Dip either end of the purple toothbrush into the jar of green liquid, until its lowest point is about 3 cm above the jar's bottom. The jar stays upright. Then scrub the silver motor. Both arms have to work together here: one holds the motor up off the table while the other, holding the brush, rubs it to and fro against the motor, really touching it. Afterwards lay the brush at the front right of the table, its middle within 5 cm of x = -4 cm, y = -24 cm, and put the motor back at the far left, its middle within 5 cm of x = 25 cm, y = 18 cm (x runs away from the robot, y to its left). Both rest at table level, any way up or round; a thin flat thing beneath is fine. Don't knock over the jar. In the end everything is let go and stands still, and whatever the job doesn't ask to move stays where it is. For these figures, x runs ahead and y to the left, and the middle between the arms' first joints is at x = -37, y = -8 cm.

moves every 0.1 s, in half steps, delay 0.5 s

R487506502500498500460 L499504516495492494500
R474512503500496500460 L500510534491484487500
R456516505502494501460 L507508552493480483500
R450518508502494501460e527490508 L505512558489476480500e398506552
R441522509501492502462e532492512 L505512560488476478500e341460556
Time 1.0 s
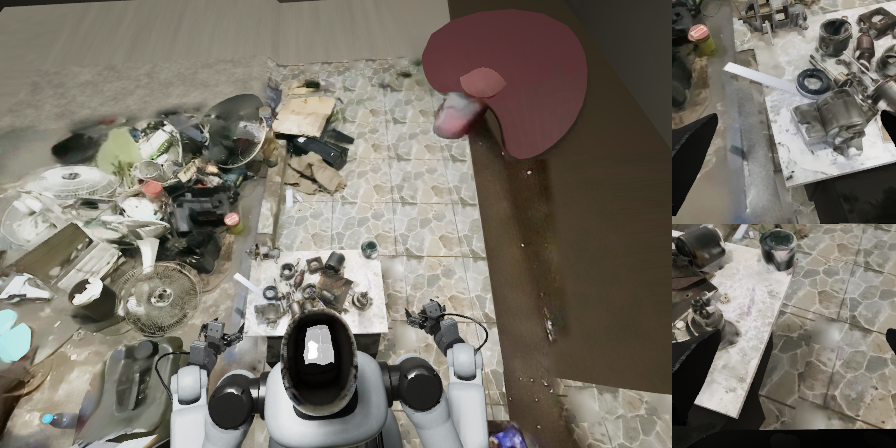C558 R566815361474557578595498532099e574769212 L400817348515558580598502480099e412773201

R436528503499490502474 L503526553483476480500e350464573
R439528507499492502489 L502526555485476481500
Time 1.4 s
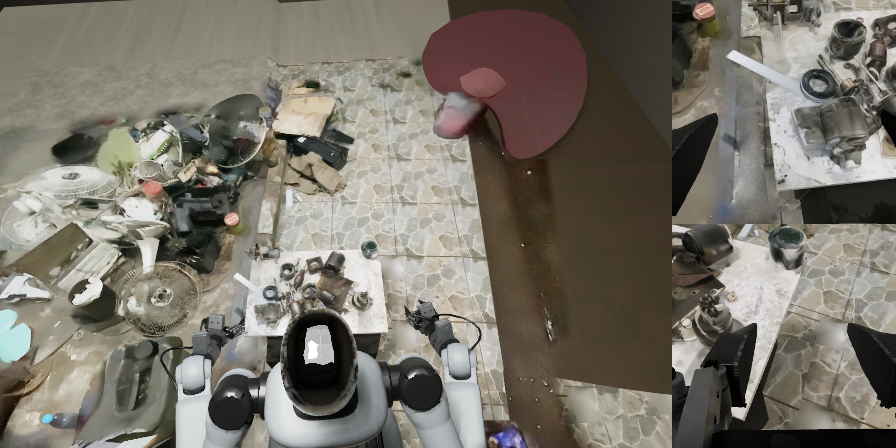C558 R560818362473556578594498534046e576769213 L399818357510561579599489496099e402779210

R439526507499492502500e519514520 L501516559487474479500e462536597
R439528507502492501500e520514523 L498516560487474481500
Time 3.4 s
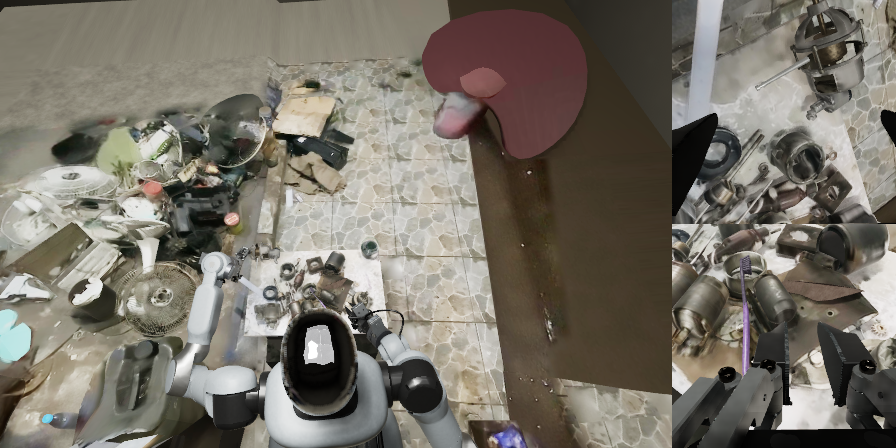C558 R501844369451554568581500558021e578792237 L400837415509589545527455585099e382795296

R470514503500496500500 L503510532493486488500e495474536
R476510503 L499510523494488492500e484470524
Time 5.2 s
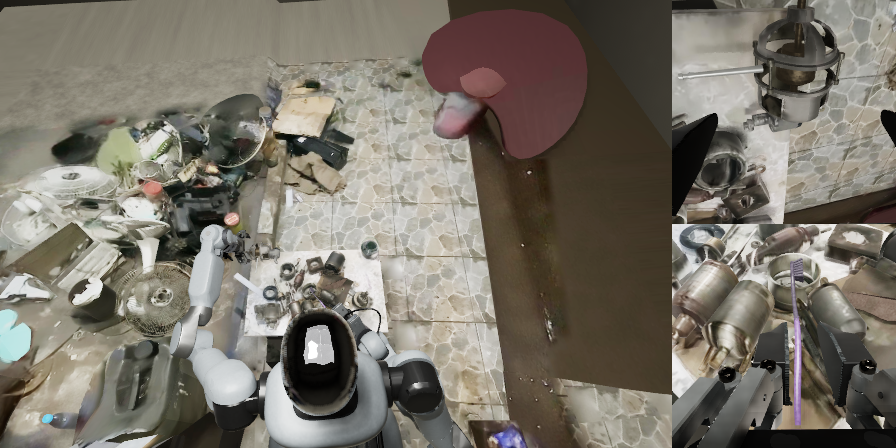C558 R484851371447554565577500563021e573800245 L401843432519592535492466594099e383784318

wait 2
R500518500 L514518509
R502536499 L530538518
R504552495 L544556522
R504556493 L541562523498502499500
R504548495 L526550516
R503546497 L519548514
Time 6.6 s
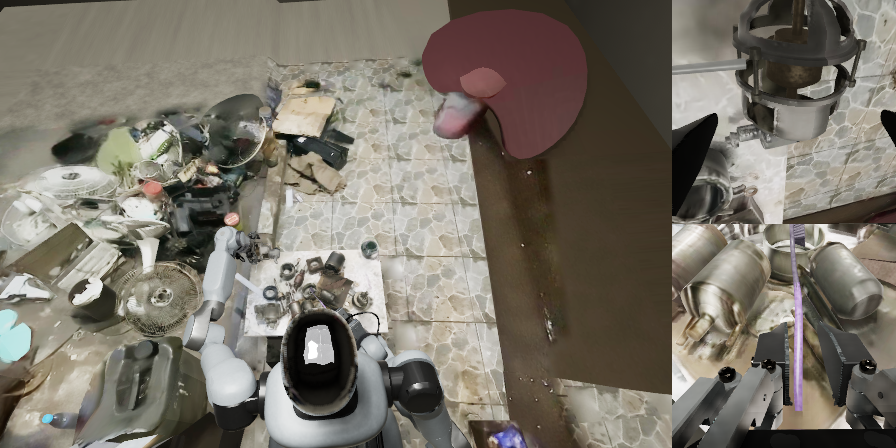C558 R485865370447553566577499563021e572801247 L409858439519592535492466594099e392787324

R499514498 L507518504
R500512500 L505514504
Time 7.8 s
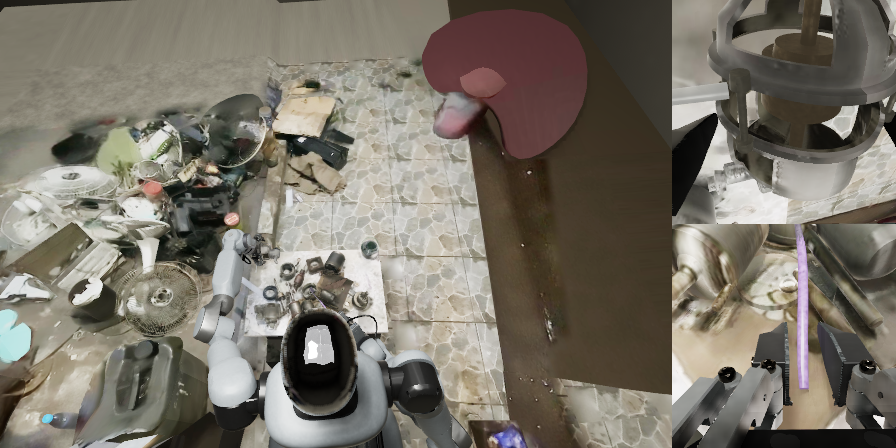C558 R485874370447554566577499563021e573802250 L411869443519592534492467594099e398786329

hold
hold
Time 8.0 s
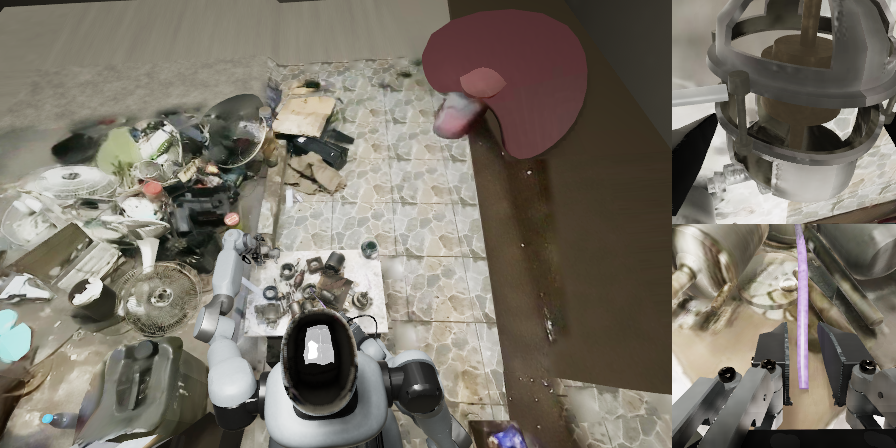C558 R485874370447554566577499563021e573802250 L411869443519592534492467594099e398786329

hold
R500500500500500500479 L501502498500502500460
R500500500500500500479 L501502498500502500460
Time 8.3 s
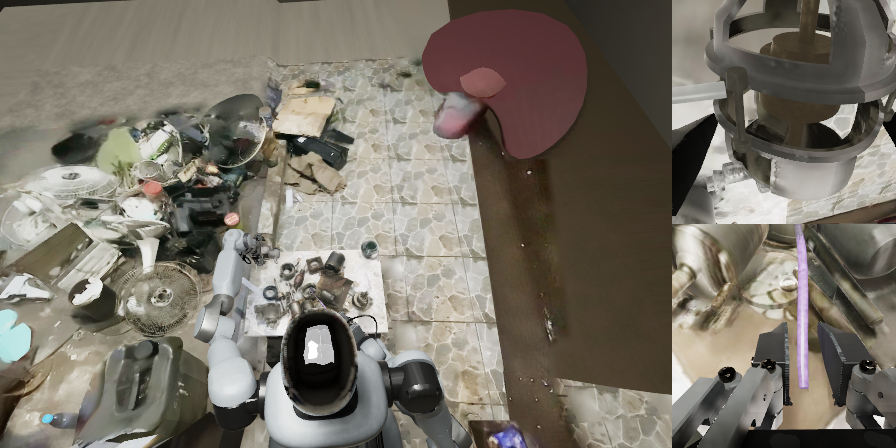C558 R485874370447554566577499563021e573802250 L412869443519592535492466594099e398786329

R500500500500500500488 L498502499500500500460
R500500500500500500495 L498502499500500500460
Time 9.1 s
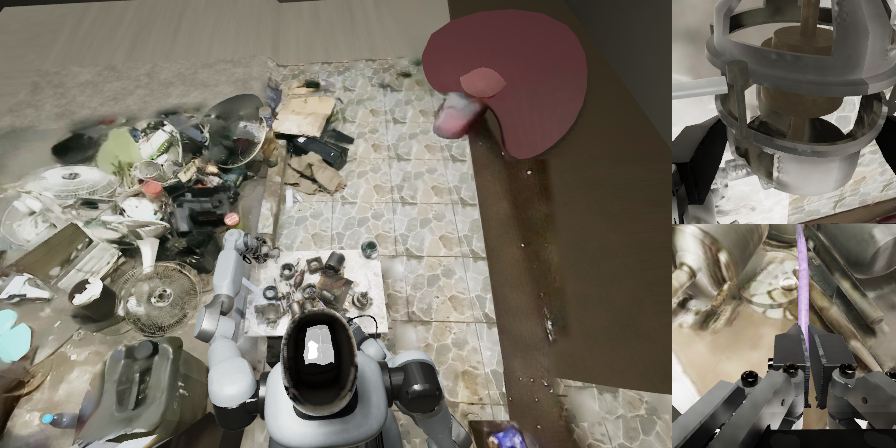C558 R485874370447554566577499563006e573802250 L412869443519592535493466594083e398786329

R499468504 L498480499
R500438508 L498460499
R498402514 L500428506
R498388514 L505404516
R503380524501496496495 L508390521506502500490
R512384531499492491495 L508388521506502500490
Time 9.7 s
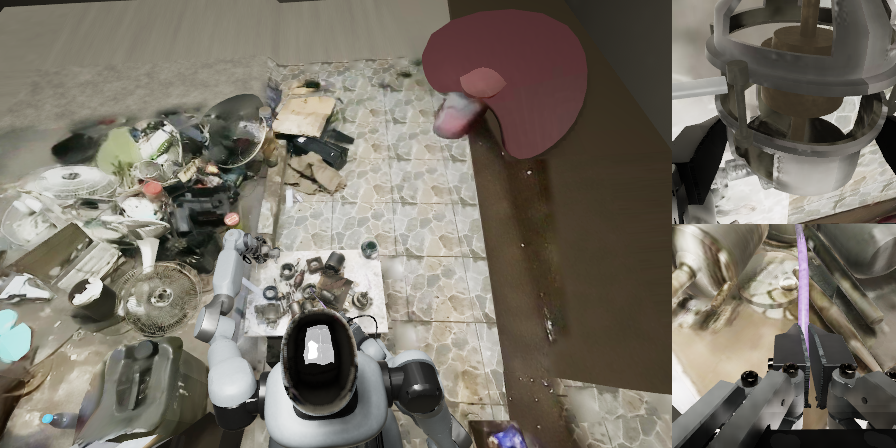C558 R485873370447554565577499563006e573802250 L412869442519592534493467594083e398786329

R524402551500486481495 L517392514508508500490
R536426559498482472495 L524400505510514503490
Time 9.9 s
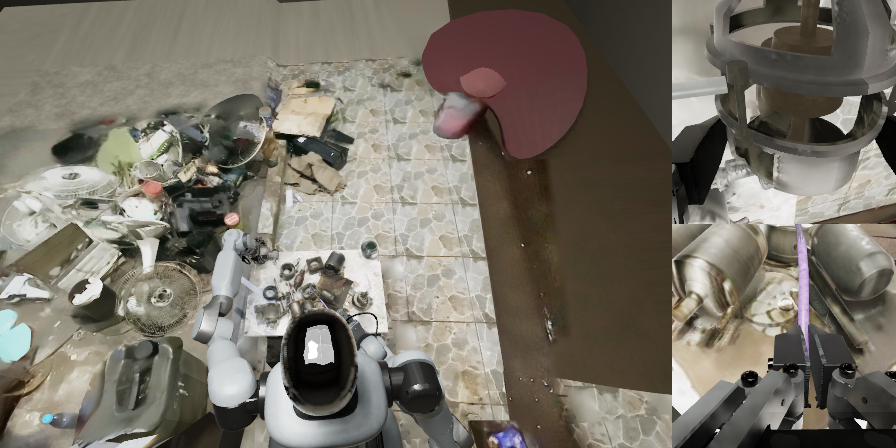C558 R485864371447555565577499563006e575801250 L411865440519593531493469595083e396786328

R523456542501490484495 L517434505508510502490
R540486533496484472495e662358736 L525454501510516503490
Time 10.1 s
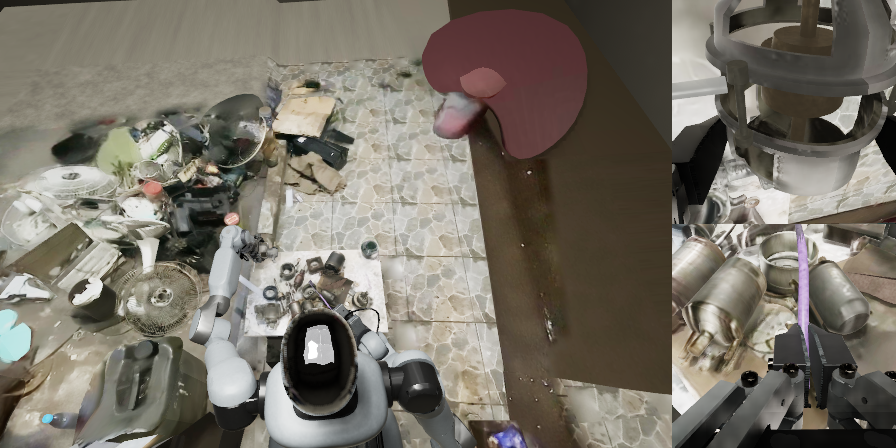C558 R485854372447556564577499564006e577801251 L411857440518593531493470595083e394785328

R543488543496478465495 L533468489509524505490
R544476560498476464495 L539472483508526507490
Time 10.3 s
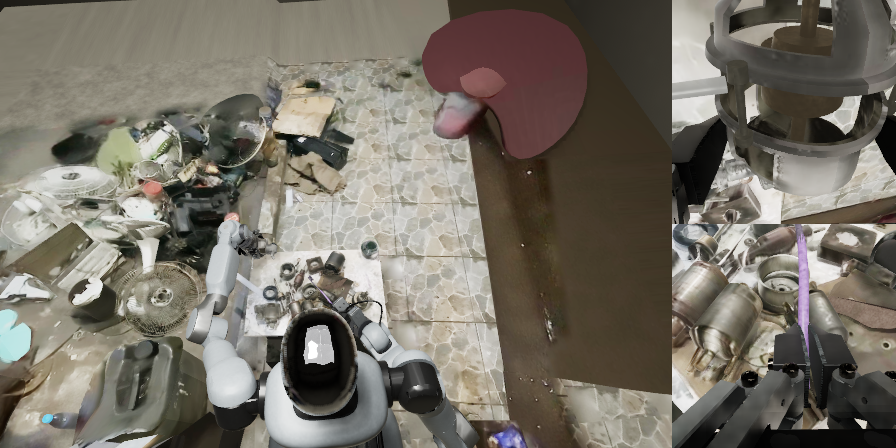C558 R487845376448561560573496568006e582800260 L412848440519593532495469595083e392783327

R543478557496478465495e526328669 L543476484510526507490e471486487
R547478558496478465495e504324645 L541478483510528507490e466482488
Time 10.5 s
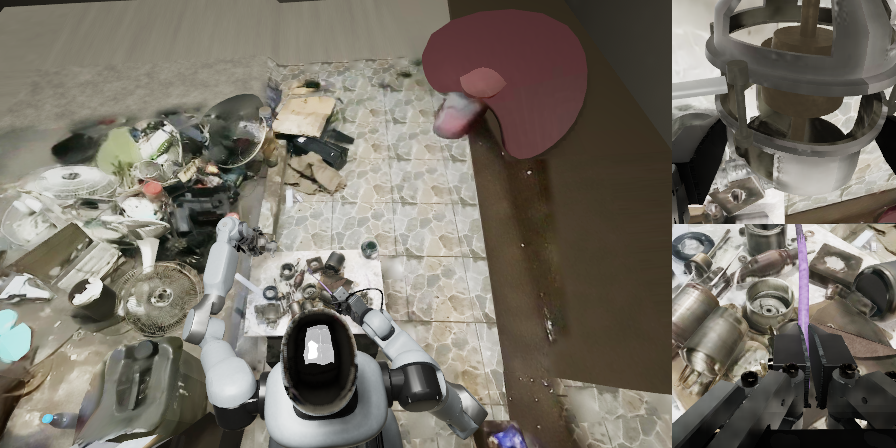C558 R489839381448563559571493570006e596793279 L414842440519593533499467594083e391783327

R551478560497478463495e483324623 L536478484510528507490
R555476565497478463495e466328605 L539472489511528505490
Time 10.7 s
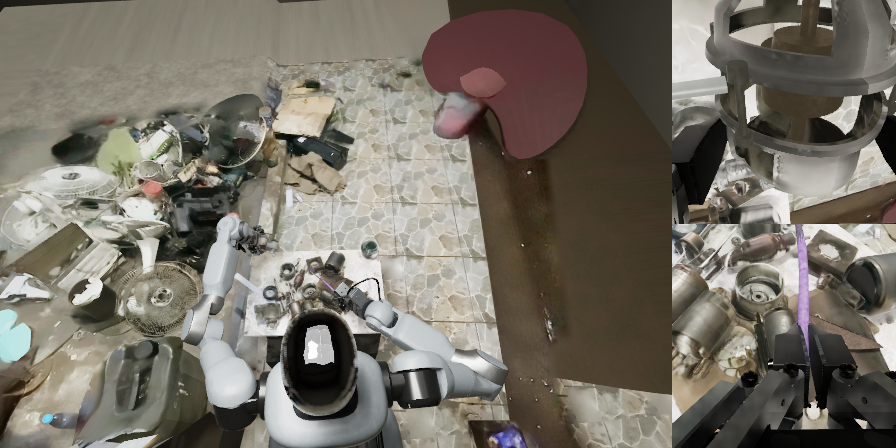C558 R493838385452570553565488575006e608779301 L416841438520592533507465593083e390783326

R553478564497478463495 L542476486510528507490
R552478562498480466495 L539480483508526507490
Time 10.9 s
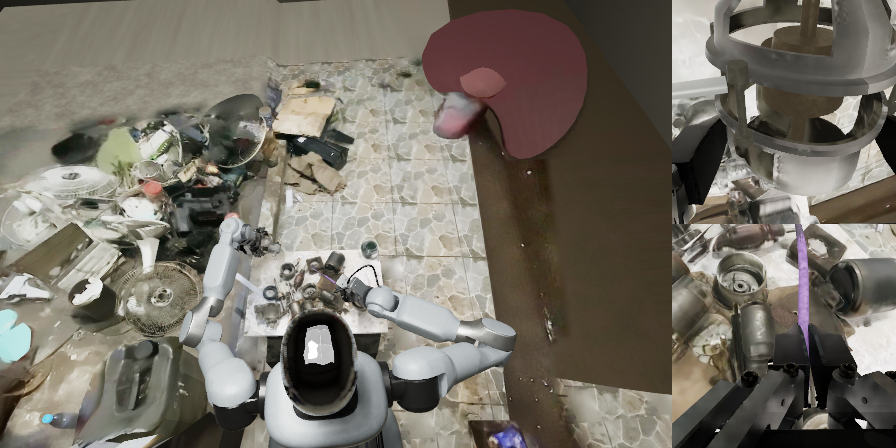C558 R496836389455576548557483580006e611763318 L420840435521592533516464592083e387782324

R549478559495480467495 L541480483508526507490e476480495
R548478561495480467495e429388547 L539480483510526507490e474476496
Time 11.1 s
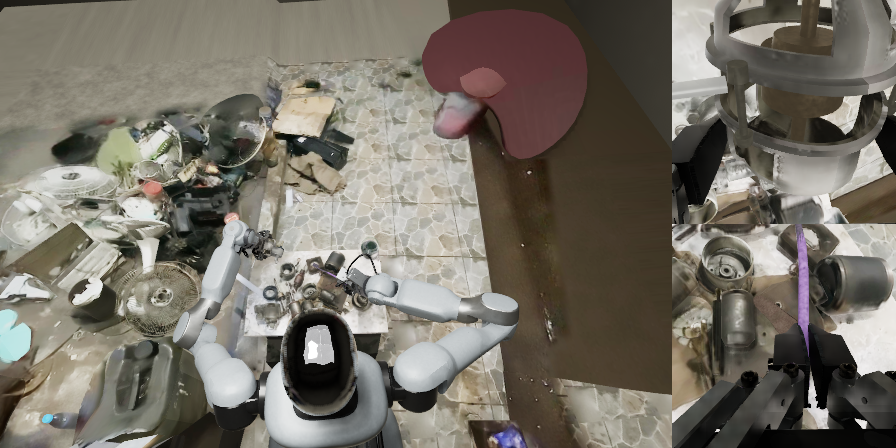C558 R500834394461582543549479585006e610746331 L423840432521592533526463589083e385782323

R549476565498482466495e423400541 L538476485510528507490
R550476563496482465495 L540472487511528505490
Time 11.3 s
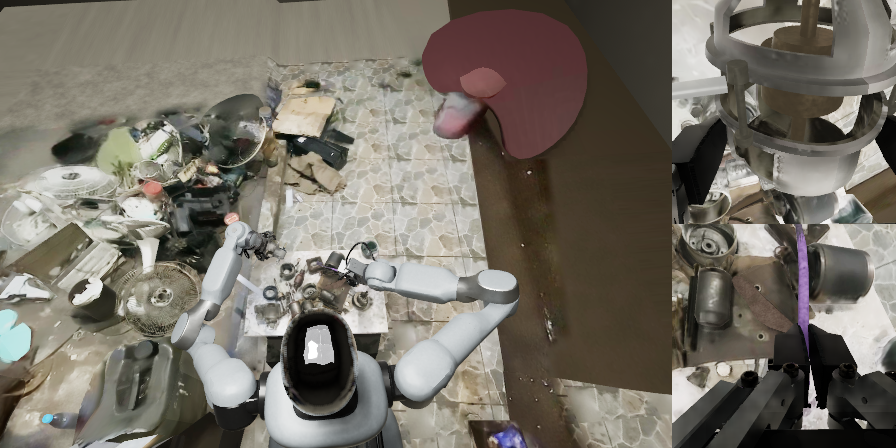C558 R505832400468587538538475589006e606731340 L427839430522592533536461585083e384781322

R548476561495480467495 L540474487511526505490
R547476565497480468495 L538476486510526507490
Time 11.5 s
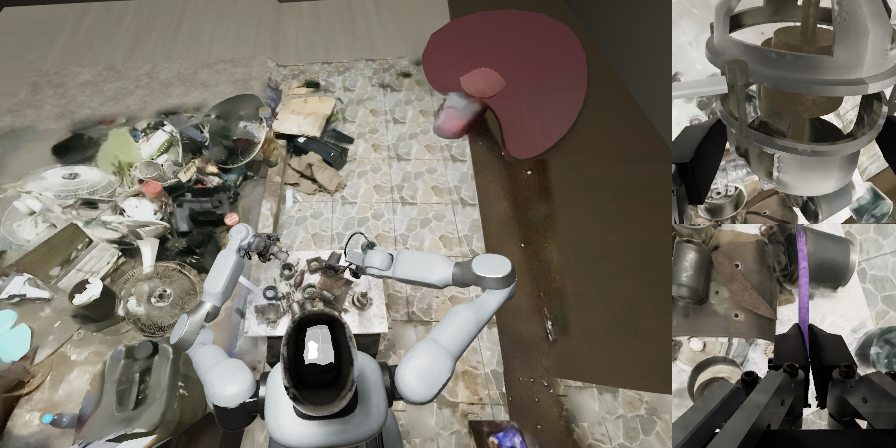C558 R509830405474591533528474592006e600719346 L430840427522592532544461581083e382780321

R546476562495482467495e401432524 L541480481508528507490e486480504
R542476561495482469495e391436521 L543478482509528505490e484476504
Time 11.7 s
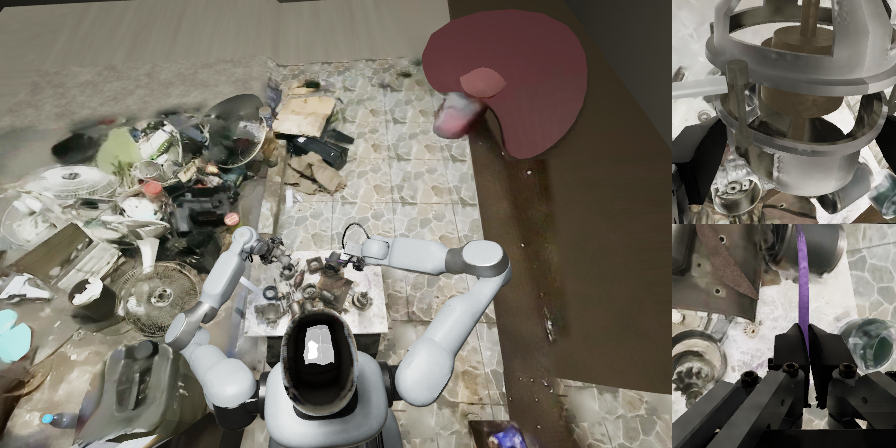C558 R513828410483594530519473594006e593709350 L434839424523592531553461575083e380779320

R549472565497480468495 L538474486511526505490
R552474564497480468495 L540476487511526505490
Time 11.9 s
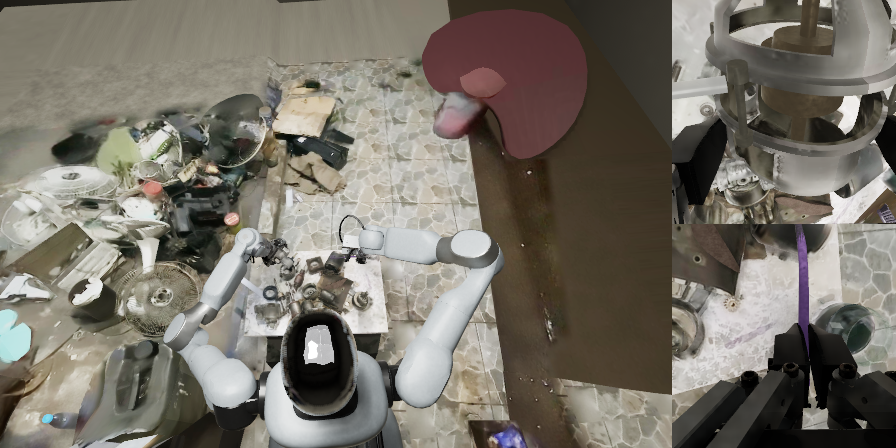C558 R518826416492596527508474596006e585702353 L437838423523592532561461569083e379779320

R544474560495482467495 L541478483510528507490
R542474561495482467495 L541476483510528507490
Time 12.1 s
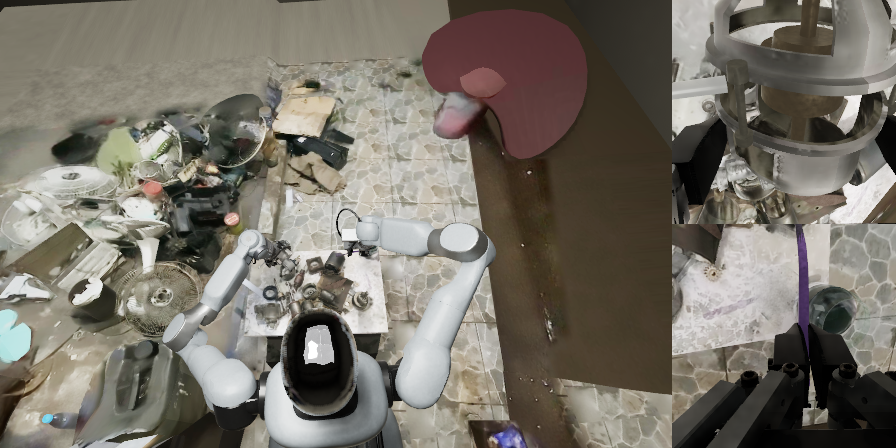C558 R521824421500597524498476597006e576696356 L441838419524592531568462562083e378777320

R541478558497482470495 L540476487509526505490e490474512
R529488536497488482495 L526478496508516502490e488470513
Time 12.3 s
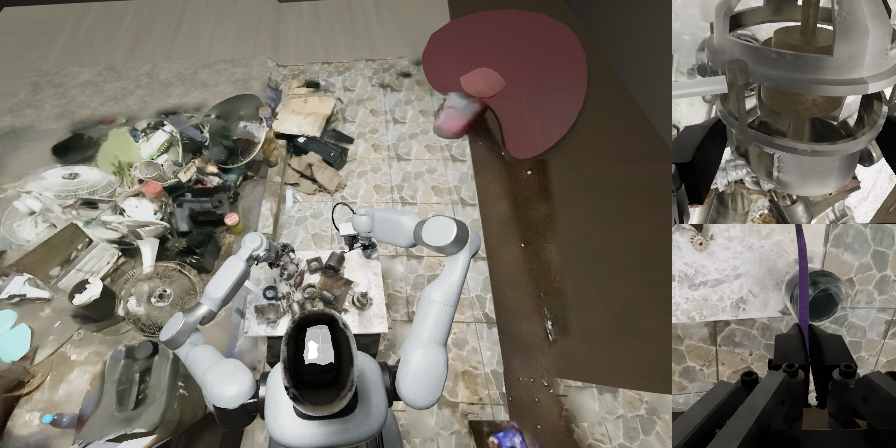C558 R526821427509597523488478597006e566691358 L444838417525592531575462554083e377776320

R523490528496490484495 L520478498508514502490
R525490529497490482495e488526511 L520480496508514502490
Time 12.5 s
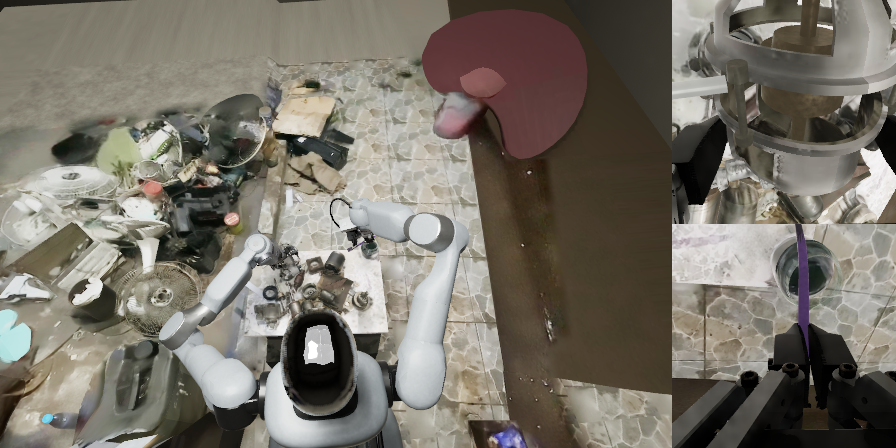C558 R531819432519596522479483596006e558690359 L447838414525592530581463546083e377776320

R520492531497490482495e496532513 L526480496506514502490
R511496520497494489495 L521480498506512502490e494476513
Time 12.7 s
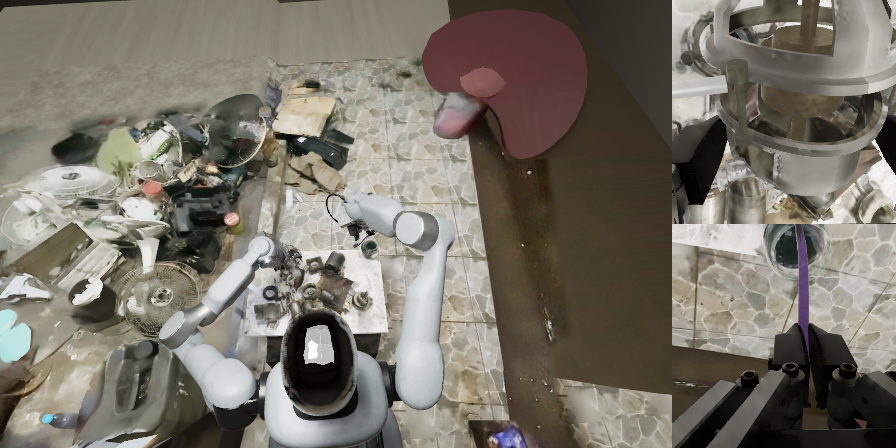C558 R535816438528594522470487595006e551690361 L451837412526592529586464537083e376774320

R505496516499494491495 L518480503506508502490e491472514
R506496514499494491495 L514480502506506502490
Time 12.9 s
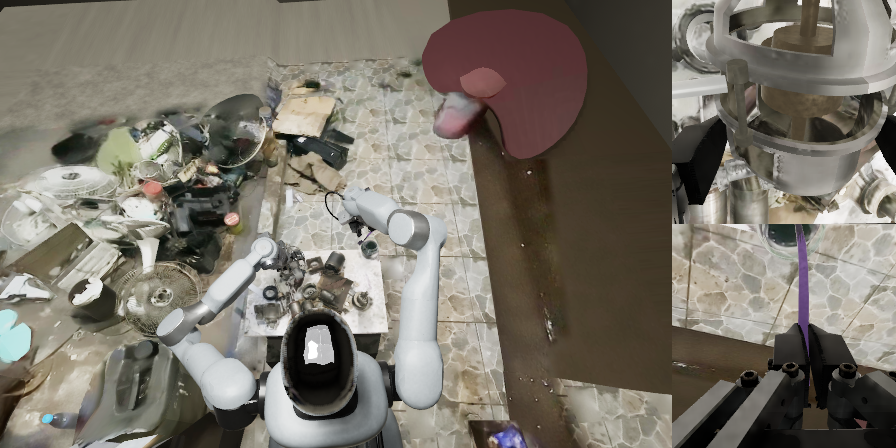C558 R537815440532592521467490594006e548691361 L452837411525592530588465533083e376773321

R511498512498494493495e510522507 L511482504506506500490
R510500509498496493495e517524507 L511482504504506499490
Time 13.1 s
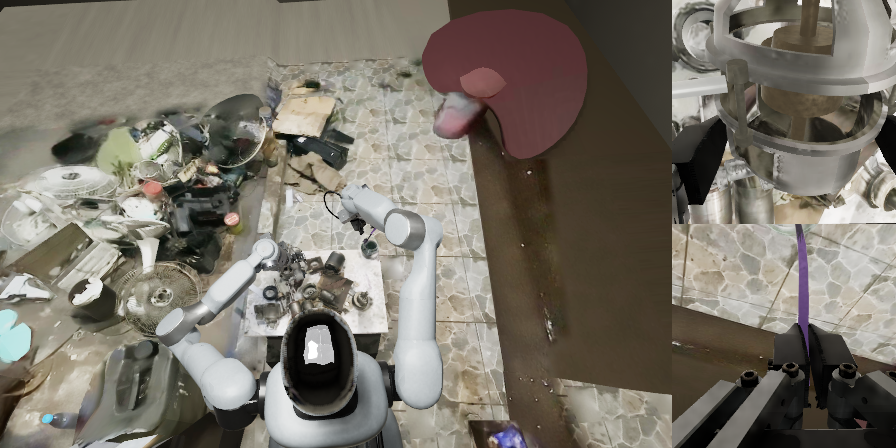C558 R540813444537590522462493592006e547694362 L454837409526592529589466529083e375772322

R502504507497498497495 L511482505504506499490
R500502508499496496495 L511484505504504501490e495476511
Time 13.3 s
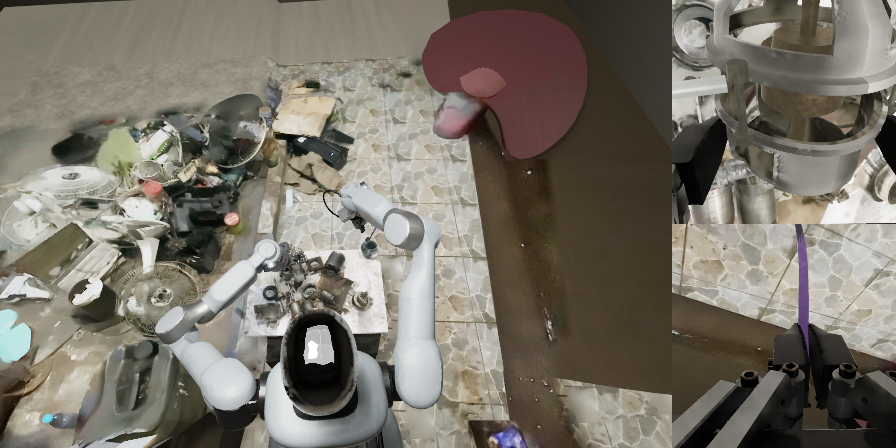C558 R540812445539589522460495592006e546695363 L456836409526592529591467525083e375770322

R503498509500496494495 L513482504504504499490e494472513
R505500506499496496495e509516505 L509480505504504499490
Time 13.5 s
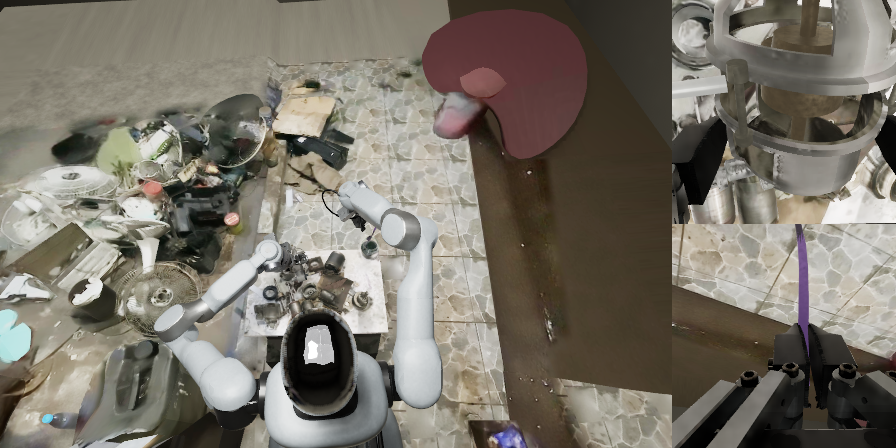C558 R542812447542588523458497591006e546697364 L457836408526592529591467523083e375769323

Re515516505 L504482507
R497506497 L506484508
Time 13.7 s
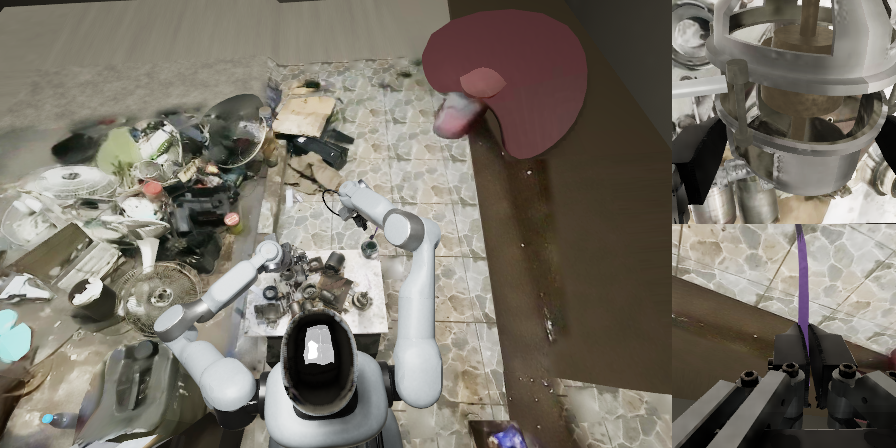C558 R543812448543587522457498590006e547698364 L457836408526592529592467522083e375768323

R495504496 L506484508
R497504497 L506484508
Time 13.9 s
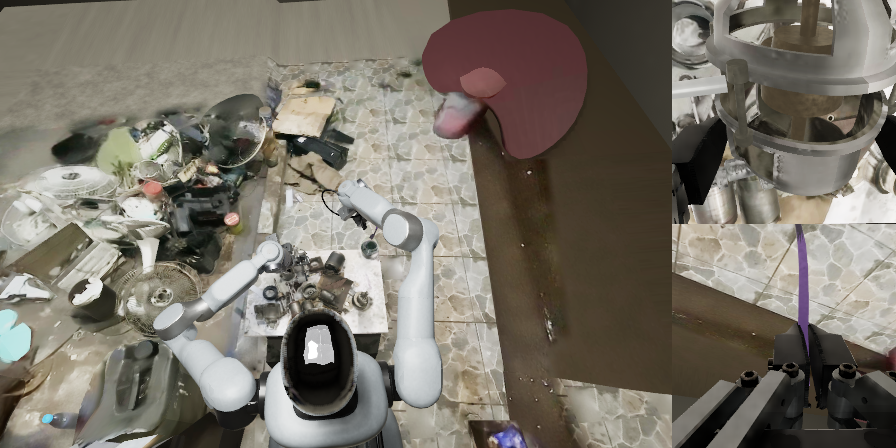C558 R543811449544587523456499590006e547699365 L458836407526592529592467520083e374767324

R499504498 L504488507
L503492505
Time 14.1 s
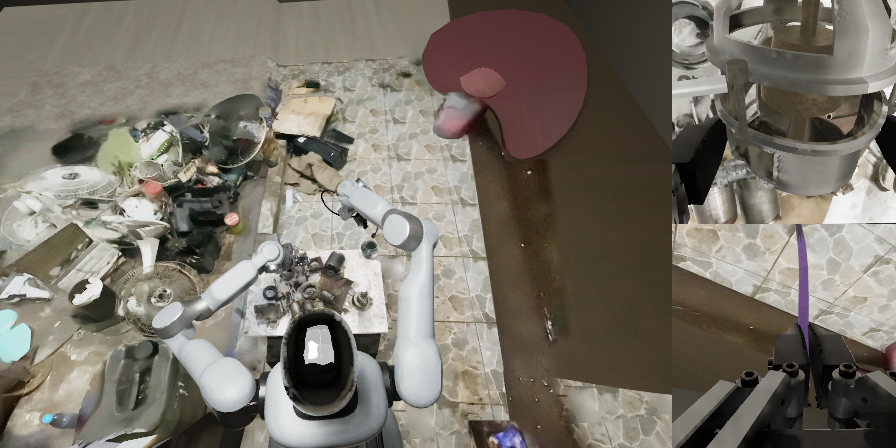C558 R544811449545586523455499589006e548700365 L458836407526592529593468520083e374766324

L503494505
L501496502
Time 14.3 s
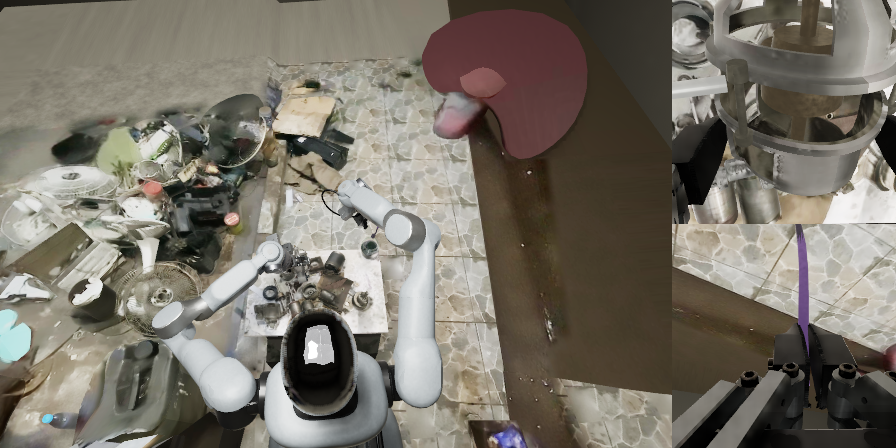C558 R544811449545586523455499589006e548700365 L458835407526592529593468520083e374766324

hold
hold
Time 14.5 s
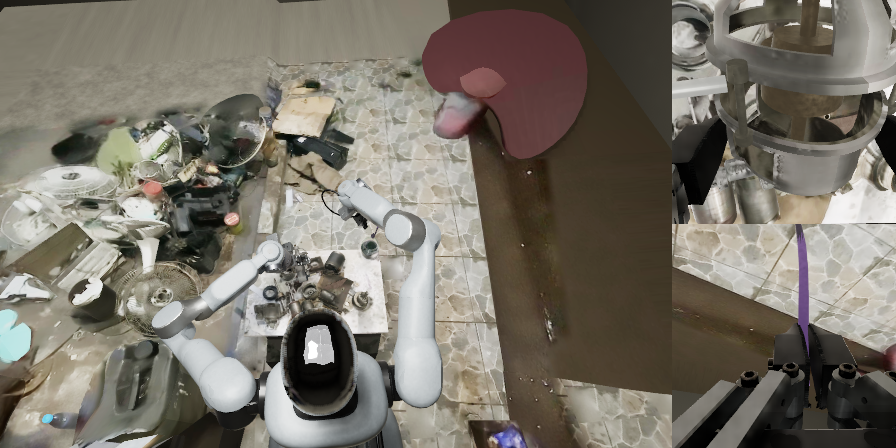C558 R544811449545586523455499589006e548700365 L458835407526592529593467519083e374766324

hold
R496530499
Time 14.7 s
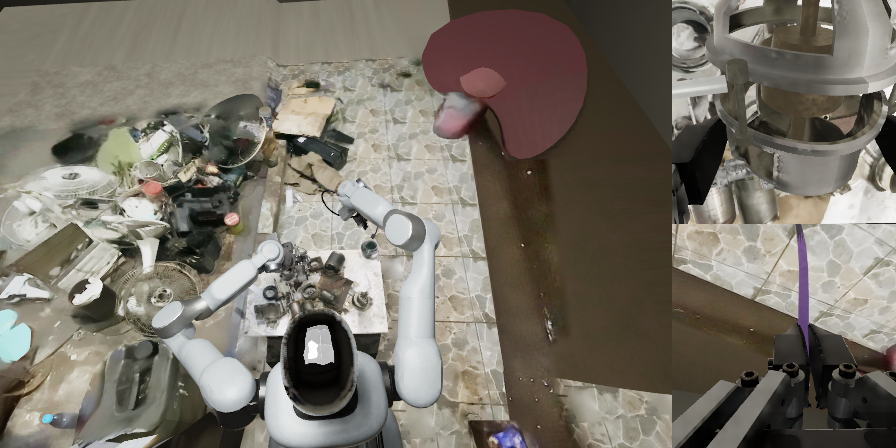C558 R543811449545586523455499589006e548700365 L458834408527592530592467519083e374765324

R492560498
R495548494
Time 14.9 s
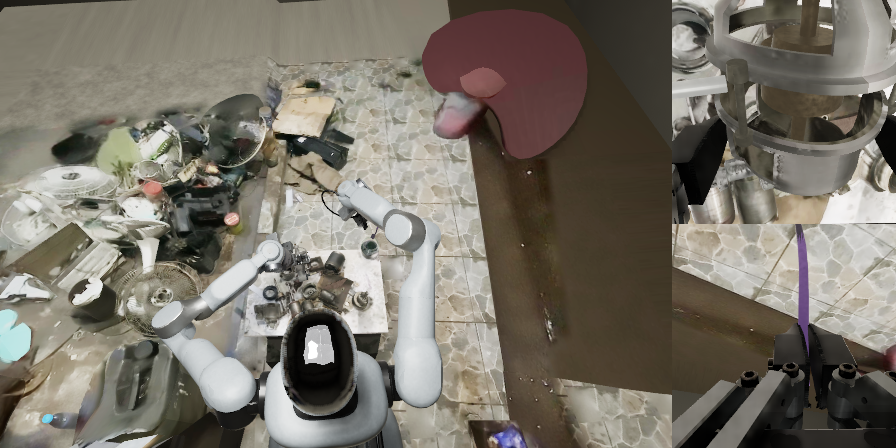C558 R543811449545586523455499589006e548701365 L458834408527592530592467519083e374765324

R497544497e510544509
R497544503e512550510
R490560491
R494536498
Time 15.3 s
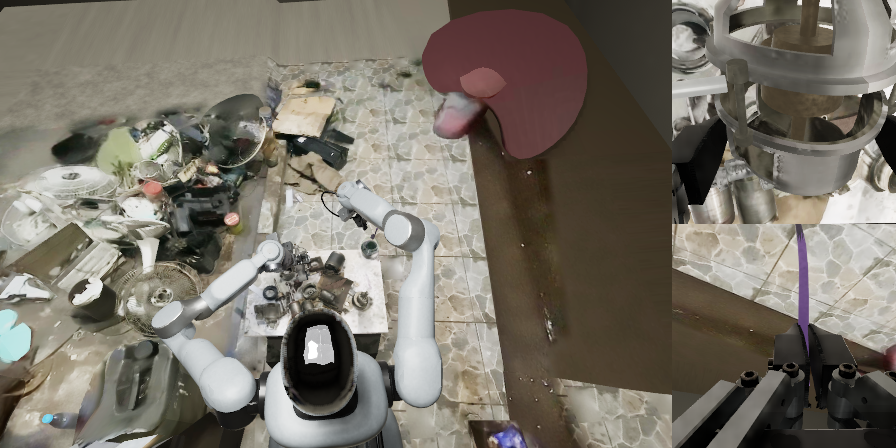C558 R543817449545586523455499589006e547703366 L458834408527592530592467519083e374765324

R497524503
R497524503e507532504
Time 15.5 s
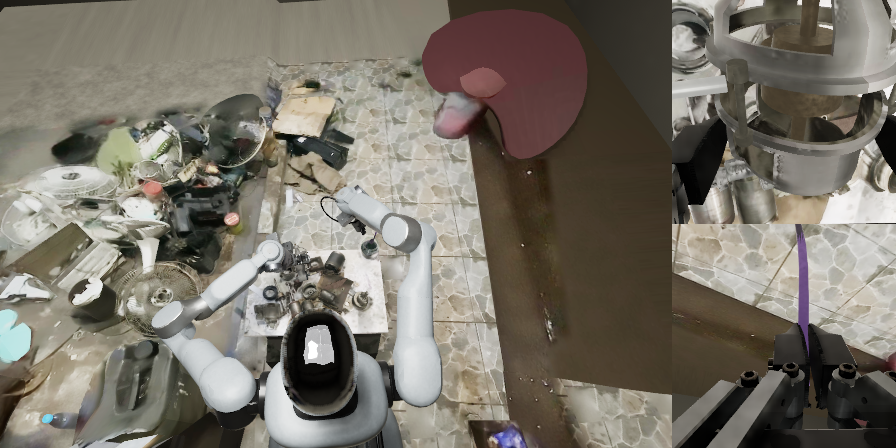C558 R543820449546586524454499589006e548708367 L458834408527592530592467519083e374765324

R496526499e510534503
R497524497
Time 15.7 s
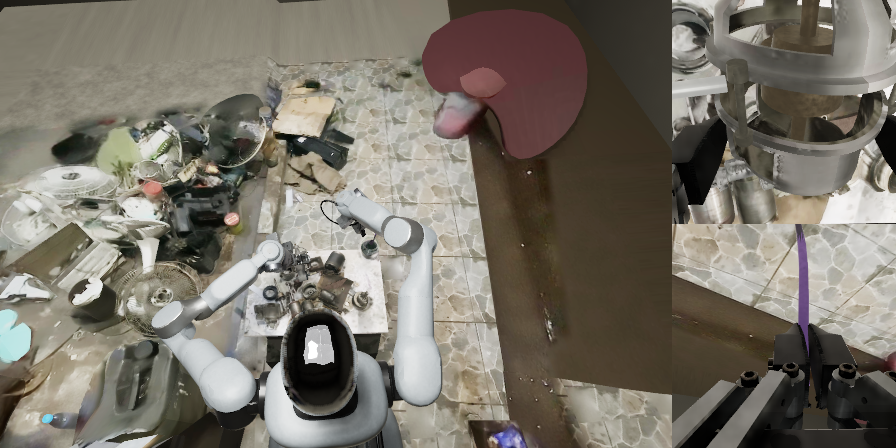C558 R542827448545586523455500589006e548712368 L458834408527592530592467519083e374765324

R498514501
R499510502
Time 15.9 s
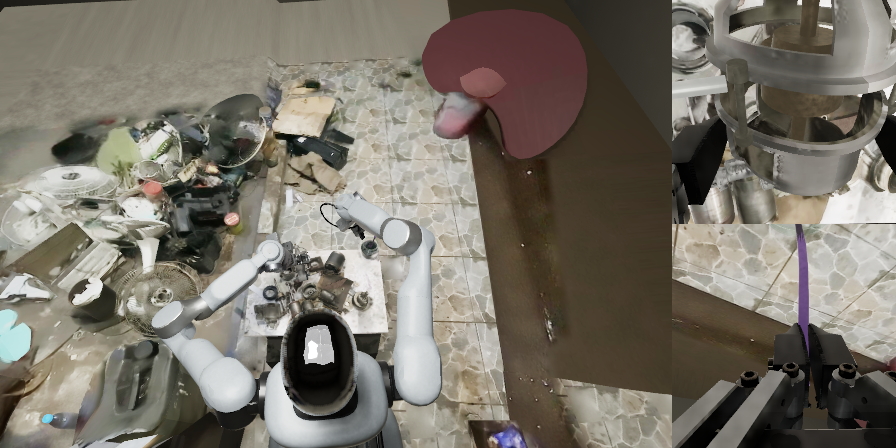C558 R542829448545586523455499589006e548715368 L458834408527592530592467519083e374765324

R498512501
R499512502e506522502
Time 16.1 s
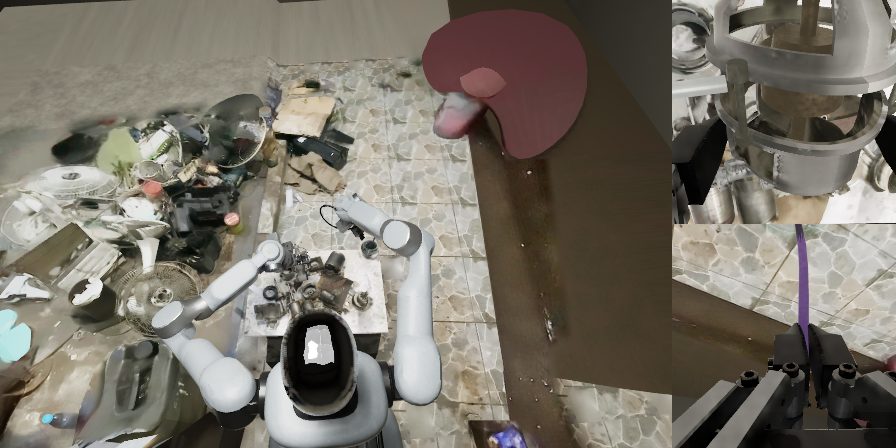C558 R541832448545586523455500589006e549717368 L458834408527592530592467519083e374765324

R499512502e508524500
R498510499
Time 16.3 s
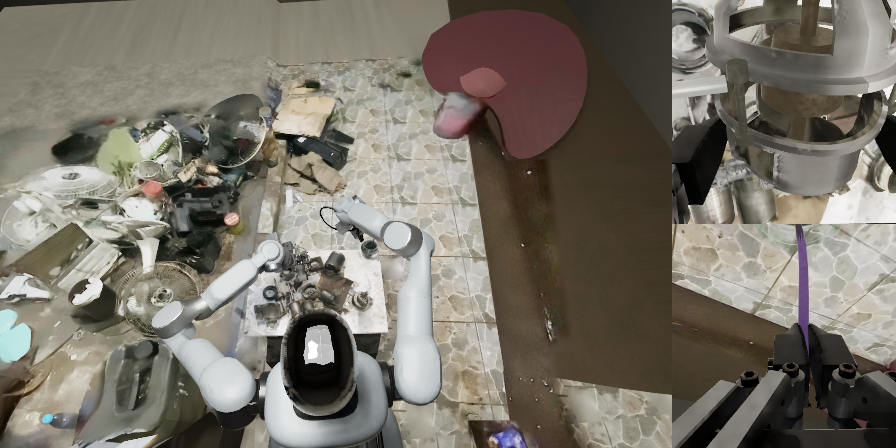C558 R541834448545586523455500589006e549719368 L458834408527592530592467519083e374765324

hold
hold
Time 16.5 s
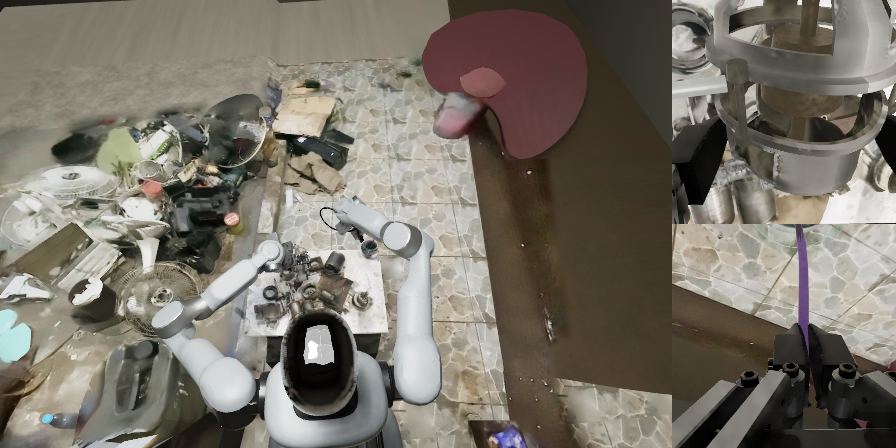C558 R541835447545586523455500589006e549720369 L458834408527592530592467519083e374765324

hold
hold
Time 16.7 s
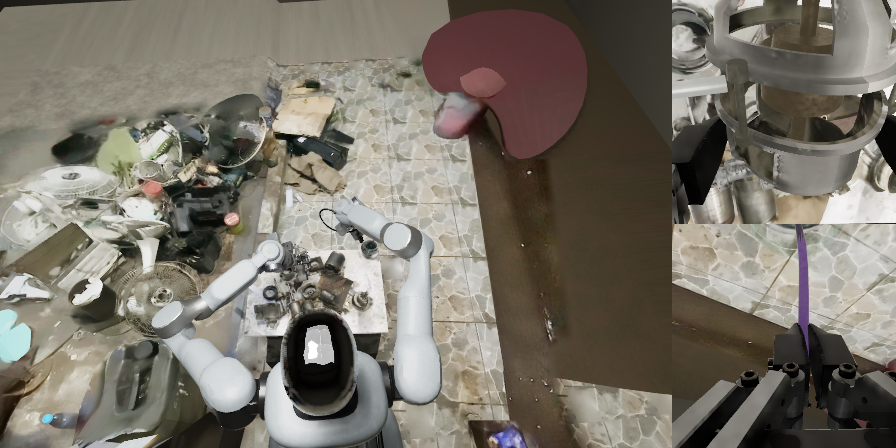C558 R541836448545586523455499589006e550722369 L458834408527592530592467519083e374765324

R503466503
R505432504
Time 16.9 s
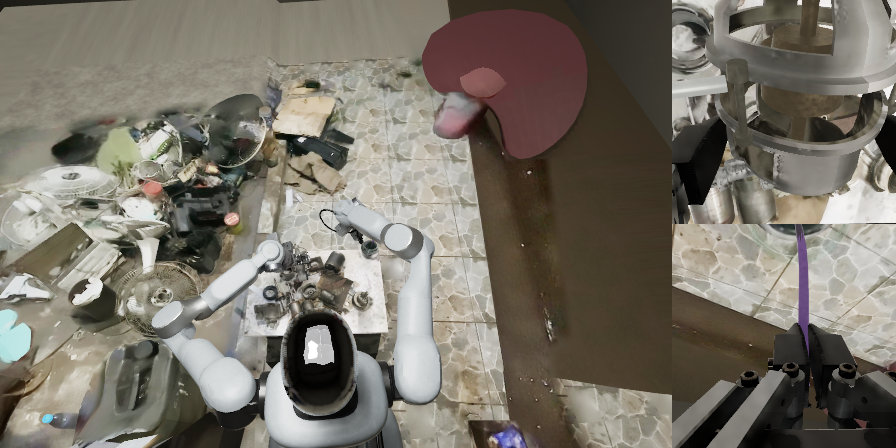C558 R540837448545586523455499589006e550723369 L458834408527592530592467519083e374765324

R507394511
R508382509
R499390496500500508495e544436480
R490402484497500516495e558442476
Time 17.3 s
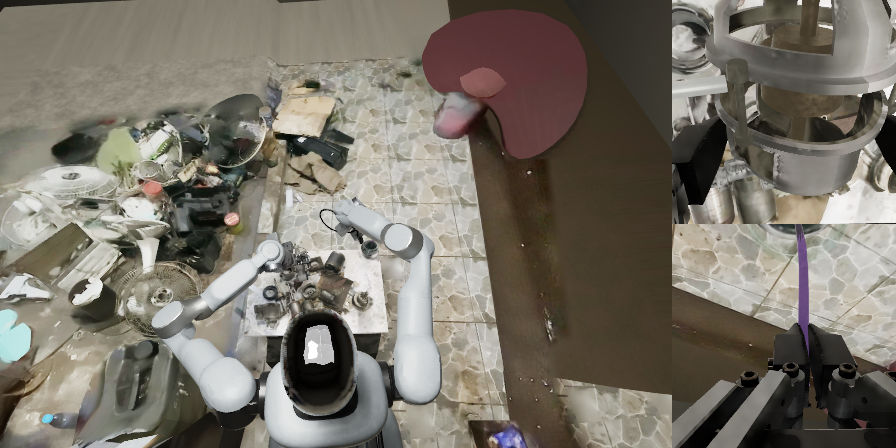C558 R541835447545586523455500589006e551721368 L458834408527592530592467519083e374765324

R471458464495500530495
R458504452495498538495
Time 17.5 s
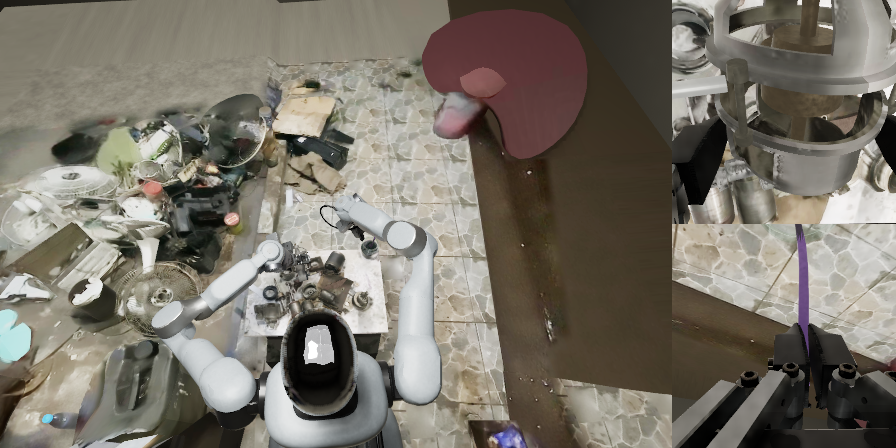C558 R542825448545586523455500589006e552715368 L458834408527592530592467519083e374765324

R458532439493498538495
R456530440495498538495
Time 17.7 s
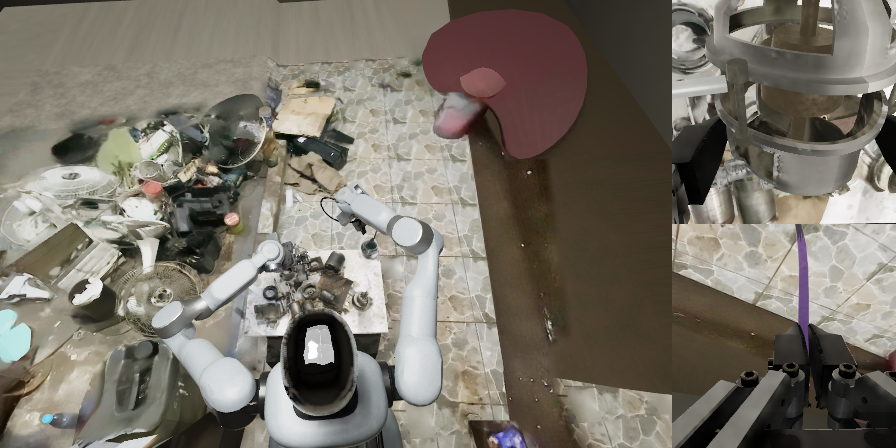C558 R542814448544587523456499590006e557709366 L458834408527592530592467519083e374765324

R470516462497498524495
R473520458495498524495
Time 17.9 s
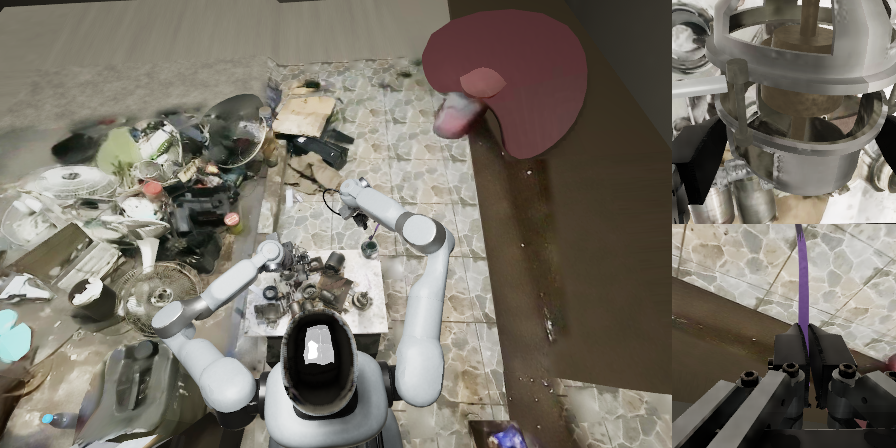C558 R540808445535591521456496590006e564705363 L458834408527592530592467519083e374765324

R458526452494498534495
R478522462495500524495
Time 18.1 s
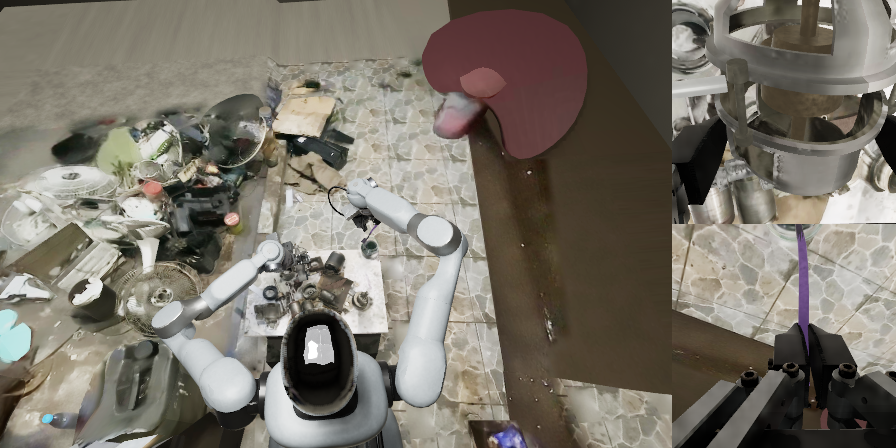C558 R536811439522596519457492590006e572705361 L458834408527592530592467519083e374765324

R474522461495500524495
R456522451496500534495
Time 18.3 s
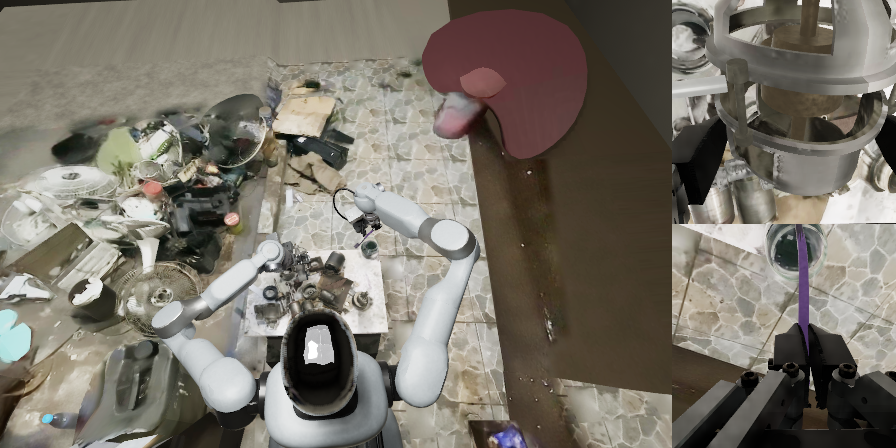C558 R534813435513598518458489590006e578706358 L458834408527592530592467519083e374765324

R478520462495500522495
R475522459495498522495
